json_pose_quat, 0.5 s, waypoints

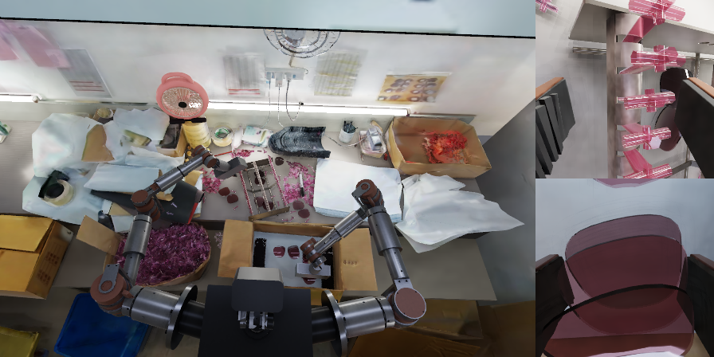R 196 -224 76, 3 -1 -100, -4 -100 0, 57. L 676 137 207, 39 -35 -85, 28 -84 47, 55. Camera -94 -12 1430, 52 0 -86, 4 -100 2
{"right": {"position": [0.196, -0.224, 0.076], "rotation": [0.003, 1.000, -0.019, 0.017], "gripper": 0.057}, "left": {"position": [0.676, 0.137, 0.207], "rotation": [0.217, 0.945, 0.184, 0.163], "gripper": 0.055}}

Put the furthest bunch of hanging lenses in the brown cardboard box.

{"right": {"position": [0.195, -0.225, 0.059], "rotation": [0.005, 1.000, -0.020, 0.017], "gripper": 0.056}, "left": {"gripper": 0.058}}
